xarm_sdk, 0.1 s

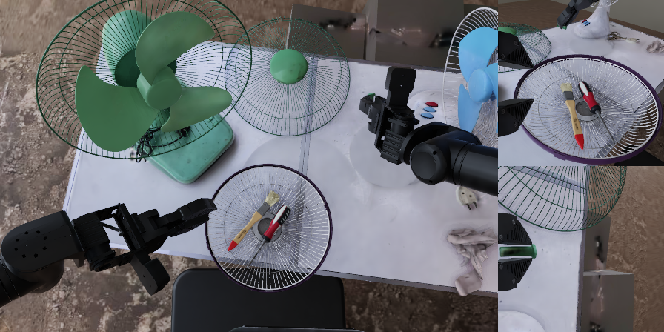R 578 -272 73, 61 -3 -79, -4 -100 1, 17. L 287 130 156, 37 -70 -62, -44 46 -78, 39. Camera 198 37 993, 22 0 -98, 1 -100 0
right.set_servo_cartesian([577.7, -272.2, 72.9, 179.6, -37.7, -2.0])
right.set_gripper_position(138)
left.set_servo_cartesian([287.2, 130.1, 156.0, -128.4, -7.8, -145.9])
left.set_gripper_position(307)

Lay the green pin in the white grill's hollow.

right.set_servo_cartesian([551.6, -255.2, 80.2, 180.2, -37.7, 0.1])
right.set_gripper_position(0)
left.set_servo_cartesian([287.3, 129.9, 156.1, -128.4, -7.8, -145.9])
left.set_gripper_position(319)
